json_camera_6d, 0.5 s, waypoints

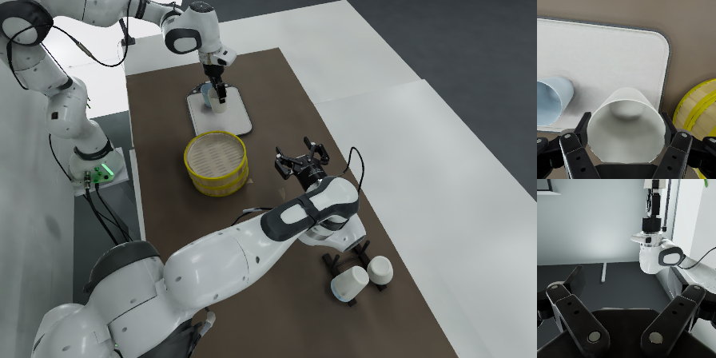R 65 -106 919, -40 -76 51, -92 33 -23, 88. L -193 -325 1228, 3 57 82, 40 74 -54, 76. Camera 1003, 0 -56 -83
{"right": {"position": [0.065, -0.106, 0.919], "rotation": [-0.009, 0.558, 0.830, -0.916, 0.329, -0.232], "gripper": 0.088}, "left": {"position": [-0.193, -0.325, 1.228], "rotation": [0.915, -0.346, 0.208, 0.402, 0.743, -0.535], "gripper": 0.076}}

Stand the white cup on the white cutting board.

{"right": {"position": [0.065, -0.105, 0.919], "rotation": [-0.009, 0.559, 0.829, -0.916, 0.329, -0.231], "gripper": 0.089}, "left": {"position": [-0.201, -0.297, 1.274], "rotation": [0.915, -0.345, 0.208, 0.403, 0.769, -0.496], "gripper": 0.036}}
